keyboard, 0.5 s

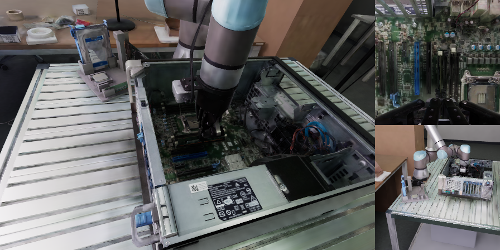R 86 362 313, 0 100 0, -28 0 96, 2. Camera 417, 9 72 69, 99 -13 0

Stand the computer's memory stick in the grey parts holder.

> r37 x2
